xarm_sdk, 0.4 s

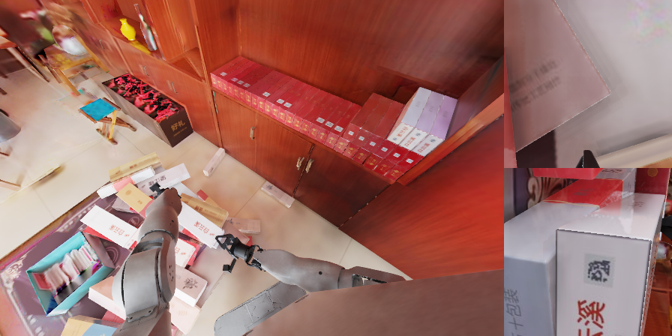R 439 55 74, 74 59 -31, 24 19 95, 89. L 740 230 80, 42 18 -89, 42 -91 1, 0. Base. Head -26 55. Camera 180 28 998, 51 -25 -82, -44 -90 0
right.set_servo_cartesian([439.1, 54.5, 74.1, 108.2, 0.0, 128.6])
right.set_gripper_position(844)
left.set_servo_cartesian([740.2, 229.8, 80.3, 179.2, -27.0, 25.3])
left.set_gripper_position(0)
base.move(0.0, 0.0, 0.0)
head.move(-26.1, 55.2)

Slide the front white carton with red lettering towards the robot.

right.set_servo_cartesian([439.0, 55.6, 75.0, 108.1, -0.2, 128.8])
left.set_servo_cartesian([713.0, 231.2, 88.1, 179.4, -27.8, 25.3])
head.move(-26.1, 55.3)
